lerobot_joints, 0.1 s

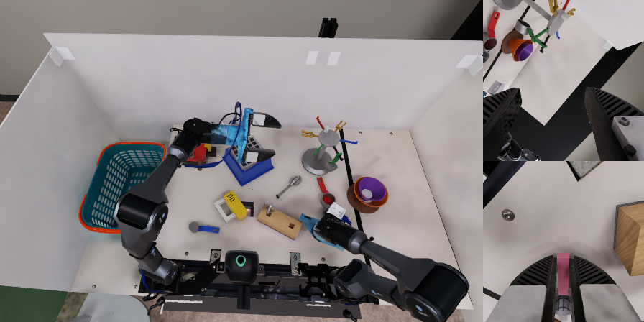R joints 40 69 -24 -19 49 90, 150 -232 170, 19 -15 -97, 61 79 0, 13. L joints -18 101 -85 -78 62 -32, 359 -47 450, 15 -95 -27, 62 -12 78, 74. Camera -89 29 1077, 50 3 -86, 4 -100 -1
{"right_j1.pos": 39.8, "right_j2.pos": 68.6, "right_j3.pos": -23.7, "right_j4.pos": -18.8, "right_j5.pos": 48.5, "right_j6.pos": 90.5, "right_grip.pos": 14, "left_j1.pos": -18.4, "left_j2.pos": 100.7, "left_j3.pos": -85.3, "left_j4.pos": -77.5, "left_j5.pos": 61.7, "left_j6.pos": -32.2, "left_grip.pos": 77}

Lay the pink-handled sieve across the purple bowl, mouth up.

{"right_j1.pos": 40.1, "right_j2.pos": 64.9, "right_j3.pos": -28.3, "right_j4.pos": -17.0, "right_j5.pos": 56.5, "right_j6.pos": 87.0, "right_grip.pos": 0, "left_j1.pos": -18.4, "left_j2.pos": 100.7, "left_j3.pos": -85.3, "left_j4.pos": -77.5, "left_j5.pos": 61.7, "left_j6.pos": -32.2, "left_grip.pos": 78}
